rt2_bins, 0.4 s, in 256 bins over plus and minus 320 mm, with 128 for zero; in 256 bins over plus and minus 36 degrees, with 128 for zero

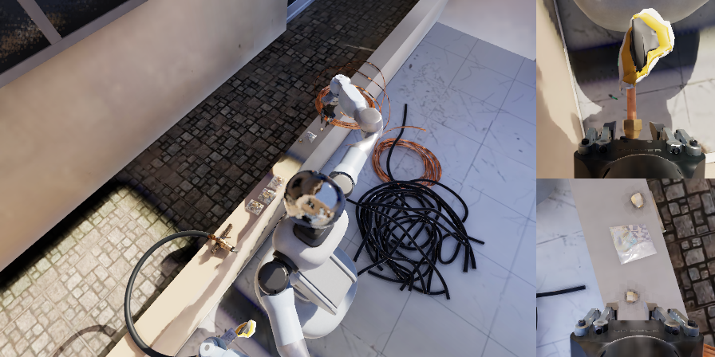R 314 -741 55, 3 12 -99, 96 -29 0, 35. L 32 512 -30, 0 1 -100, -98 20 0, 47. Camera -61 317 1385, 28 -37 -89, -80 -61 0

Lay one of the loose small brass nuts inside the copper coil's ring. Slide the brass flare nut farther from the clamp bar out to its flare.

0 129 128 118 128 128 128 170 128 128 128 128 128 128 142
